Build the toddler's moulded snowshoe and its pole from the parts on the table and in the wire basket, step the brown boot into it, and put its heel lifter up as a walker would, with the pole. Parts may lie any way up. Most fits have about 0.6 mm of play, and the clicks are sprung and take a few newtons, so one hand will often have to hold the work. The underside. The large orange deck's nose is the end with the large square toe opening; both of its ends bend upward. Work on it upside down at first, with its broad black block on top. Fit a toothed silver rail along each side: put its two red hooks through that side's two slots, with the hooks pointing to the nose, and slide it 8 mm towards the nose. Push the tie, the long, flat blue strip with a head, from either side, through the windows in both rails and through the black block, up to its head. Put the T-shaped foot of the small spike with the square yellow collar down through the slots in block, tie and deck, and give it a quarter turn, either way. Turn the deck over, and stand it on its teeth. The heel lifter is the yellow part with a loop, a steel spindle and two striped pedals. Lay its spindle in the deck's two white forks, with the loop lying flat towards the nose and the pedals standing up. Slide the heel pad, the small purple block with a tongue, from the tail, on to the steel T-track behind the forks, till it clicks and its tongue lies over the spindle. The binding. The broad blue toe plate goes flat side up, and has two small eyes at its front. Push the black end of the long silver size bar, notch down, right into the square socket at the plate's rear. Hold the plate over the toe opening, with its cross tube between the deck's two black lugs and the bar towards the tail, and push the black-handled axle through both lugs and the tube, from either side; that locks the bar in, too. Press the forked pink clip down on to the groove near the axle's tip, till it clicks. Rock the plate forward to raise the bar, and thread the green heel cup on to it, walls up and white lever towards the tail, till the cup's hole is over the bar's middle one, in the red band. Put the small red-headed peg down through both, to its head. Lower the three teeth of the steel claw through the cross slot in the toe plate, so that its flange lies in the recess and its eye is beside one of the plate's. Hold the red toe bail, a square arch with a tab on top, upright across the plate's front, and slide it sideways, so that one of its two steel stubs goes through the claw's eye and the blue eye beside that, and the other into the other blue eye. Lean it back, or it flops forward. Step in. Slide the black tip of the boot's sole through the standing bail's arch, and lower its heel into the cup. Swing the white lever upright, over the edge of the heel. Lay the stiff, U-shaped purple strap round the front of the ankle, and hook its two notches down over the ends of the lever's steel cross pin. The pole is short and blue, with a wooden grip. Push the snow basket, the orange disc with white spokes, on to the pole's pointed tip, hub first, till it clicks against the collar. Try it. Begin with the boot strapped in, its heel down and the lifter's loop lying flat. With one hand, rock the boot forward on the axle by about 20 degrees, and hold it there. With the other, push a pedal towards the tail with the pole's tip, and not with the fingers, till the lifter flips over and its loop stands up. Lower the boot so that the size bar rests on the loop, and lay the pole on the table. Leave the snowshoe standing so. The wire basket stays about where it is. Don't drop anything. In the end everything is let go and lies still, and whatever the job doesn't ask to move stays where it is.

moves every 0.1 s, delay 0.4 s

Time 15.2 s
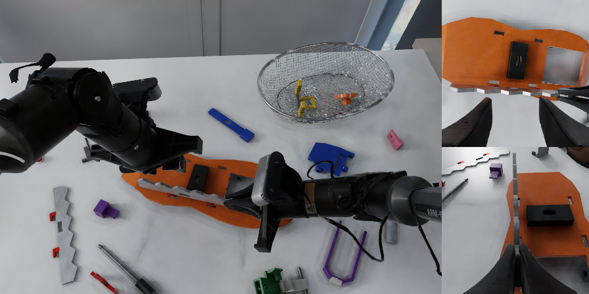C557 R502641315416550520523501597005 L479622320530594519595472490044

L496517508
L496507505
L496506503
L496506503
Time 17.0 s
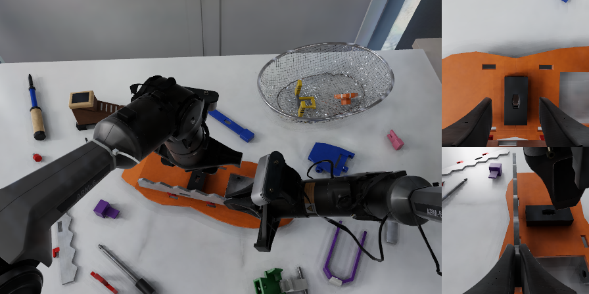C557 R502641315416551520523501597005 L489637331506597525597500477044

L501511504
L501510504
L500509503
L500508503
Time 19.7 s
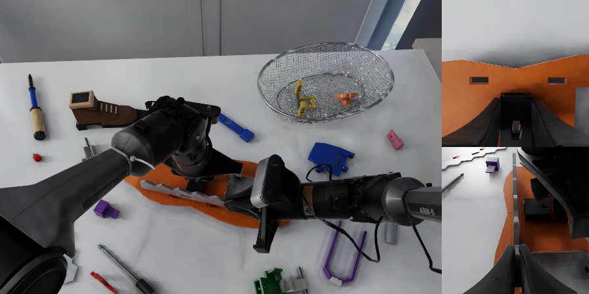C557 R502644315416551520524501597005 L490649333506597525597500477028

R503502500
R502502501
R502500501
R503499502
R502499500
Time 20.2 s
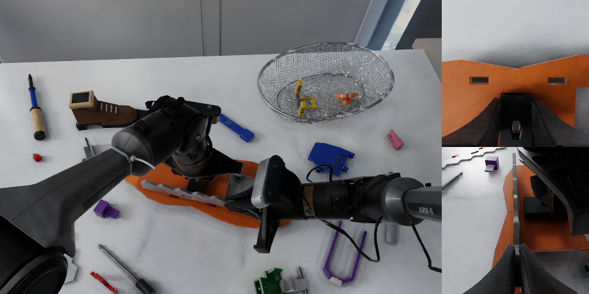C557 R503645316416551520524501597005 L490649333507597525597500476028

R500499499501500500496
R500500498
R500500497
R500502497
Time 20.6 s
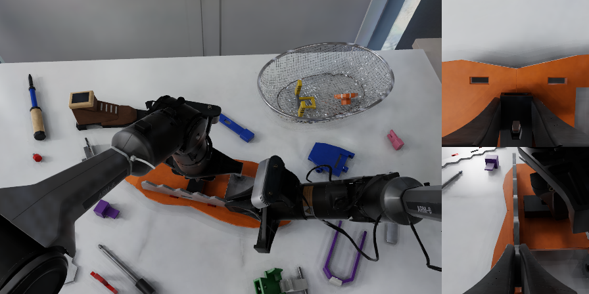C557 R503645316416551520524501597005 L490649333507597525597500476028

R500503498
R500504498
R500505498
R500506498
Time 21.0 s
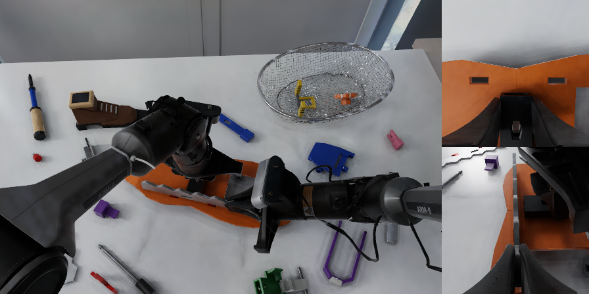C557 R503645316416551520524500597005 L490649333507597525597500476028

R500506498
R500505498
R500503498
R501502498
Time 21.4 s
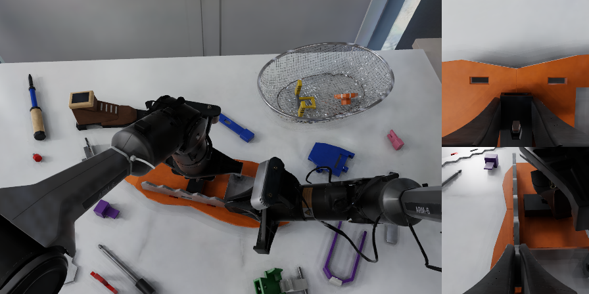C557 R503646316416551521524500597005 L490649333507597525597500477028

R501502498
R501502498
R501502498
R501502498
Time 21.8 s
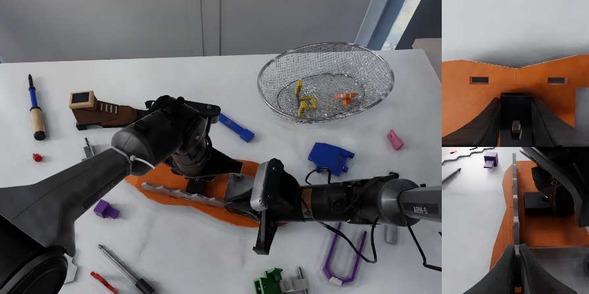C557 R502647316416551521524499597005 L490649333506597525597500477028

R500502498
R500502499
R500502499
R500502499
R500502499
R500502499
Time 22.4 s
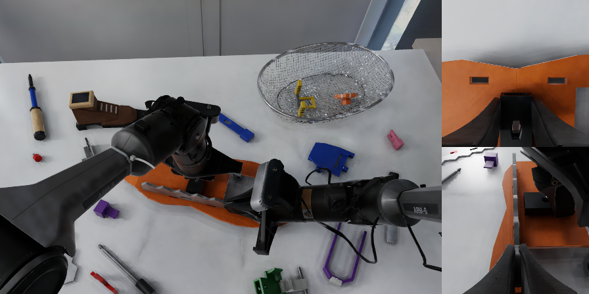C557 R502647316416550521524499597005 L490649333506597525597500477028

R500502499
R500502499
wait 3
R503501499
R505500498
R506500498
R507500498
R508500498
R509500498
R510501497
R511500498
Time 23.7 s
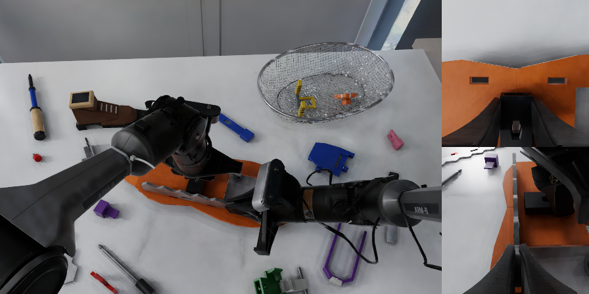C557 R503647316416550521524500597005 L490649333506597525597500477028

R510500498
R509500499
R508500500 L498500501
R508500500 L498500501
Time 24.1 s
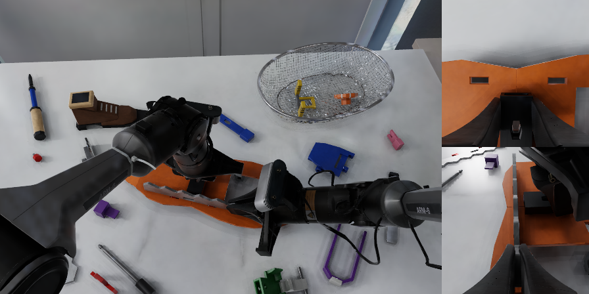C557 R504647315415549521524501597005 L490649333506597525597500476028

R508500500 L498500501
R508500500 L498500501
R500500500500500500496 L498500501
L497501502
L498500502
L498500501
L498500501
L498501501
L498501501
L498500501
L498500501
L498500501
L498500501
L498500501
R503500500 L498500501
R505500499 L498500501
R506500499 L498500501
R507500499 L498500501
R509501498
R510502498 L498500501
R509503499 L498500501
R508502500 L497500502
R507503500 L497500502
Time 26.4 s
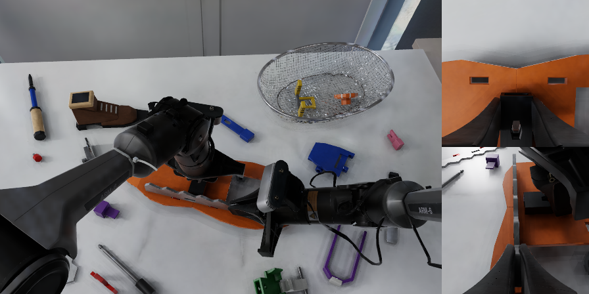C557 R504647315415549520524502597005 L491649333507597525597499476028

R507503500 L496500503
R507503500 L496500503
R507504500 L496500503
R500500500 L496500503
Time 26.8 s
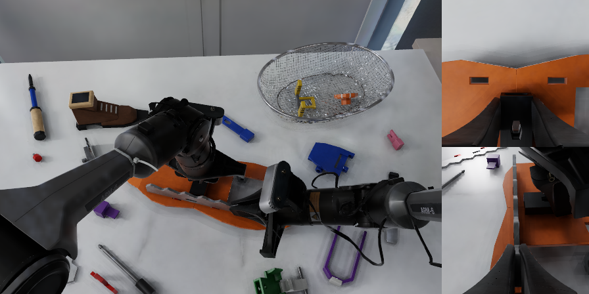C557 R505647314415548520524502597005 L491649332507597525597499476028

L496500503
L496500503
L496500503
L496500503
L496500503
L496500503
L496500503
L497500503
L497500503
L497500503
L497500502
R503500500 L495500504
R505500499 L493500505502499501490
R506500499 L492500505
R508499498 L492500505
R507499499 L492500505
R505499500 L493500505
R504500500 L494500504
R504500500 L494500505
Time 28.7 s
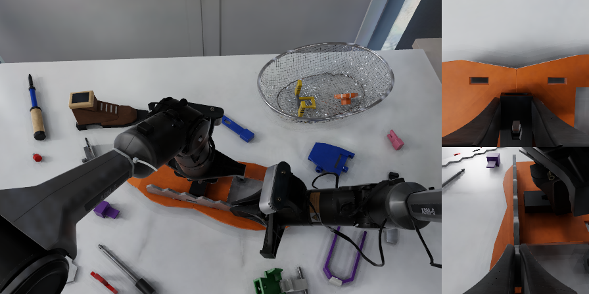C557 R505647314415549520524502597005 L491649332507597525597499476028

R504500500 L493500505
R504500499 L494500505
R504500500 L494500504
R504500500 L494500504
R504499500 L494500505
R504500500 L494500504
R500499501500500501496 L499501501500500500490
R496498502 L504501498499500500490
R497498502500500501514 L503500498499500500519
R497499502500500501512 L502500499499500500519
R509492499501499501508 L502488496500500500516
R520482496 L508476490
R536470500503503502500 L506458484
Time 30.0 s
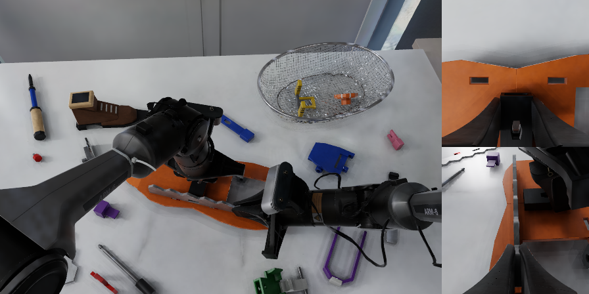C557 R506647314415549521525502597005 L491649332507597525597499476028

R545458504505507503500 L502443481500500499500
R549453529509523503500 L476453482497494499500
R550453551512537502500 L450470484494488500500
R557457558511547500500 L431491483491483501500
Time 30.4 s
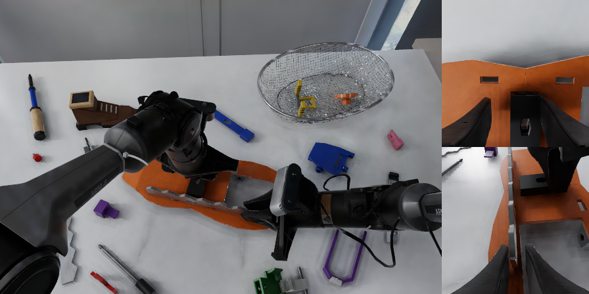C557 R512647313417552521526501597016 L487645333506597524597499477045

R566460556509552500500 L426503479489481501500
R575466539504554502500 L429509472489481500500
R579471524500554504500 L433510468490481499500
R575481502493552508500 L437512461490480498500
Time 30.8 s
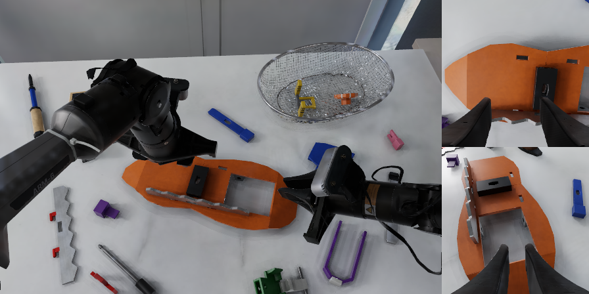C557 R528636323427551546551494586016 L475630329503597522599500486045

R569489486488550513500 L440513457491479498500
R549499468484546520500 L453520460492482497500
R533506457481542525500 L466527466494485497500
R507509450480535532500 L487533481498492497500
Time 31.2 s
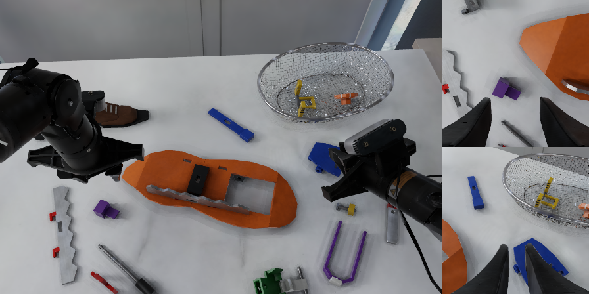C557 R553629335468552579590491542016 L446632320498599510599501510045

R486510448480530537500 L503536493500497498500
R463503452483522542500 L510525501
R466496471491514532500 L512515503
R454490474493510535500 L512507501
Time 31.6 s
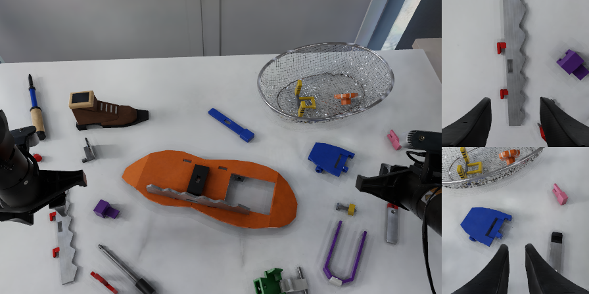C557 R571631323500568573599512489016 L428639305499600499595502531045

R445479478496508539500 L512505501
R435471478497506544500 L512505500
R441466486500504540500 L513505500
R452464492503502533500 L511504500
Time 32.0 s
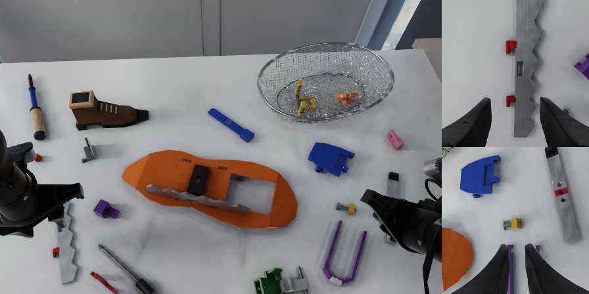C557 R564635306488581557582541459016 L426645304499600500594501534045

R472473499504501519500 L507503500
R486482503504501509500 L503502500
R495489506503501503500
R498492506503501501500
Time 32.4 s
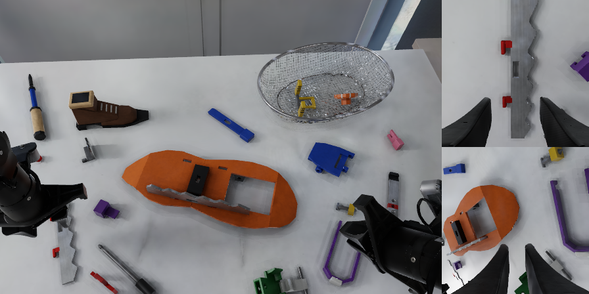C557 R546628297458574553554567449016 L428645304500600500595500533045

R498492506503501501500
R498492506503501501500
R499493506
R500494506
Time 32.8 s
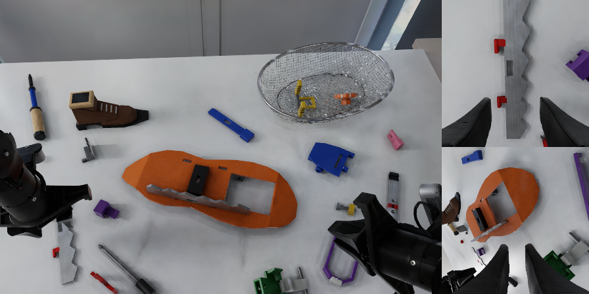C557 R541625296450568553546573449016 L429646304500600500595500532045

R501495505
R501497504
R501498502
hold
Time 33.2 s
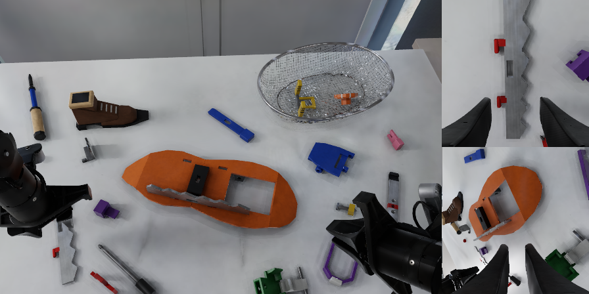C557 R540624296449567554544574450016 L429646304500600500595500533045

hold
hold
hold
L500503500
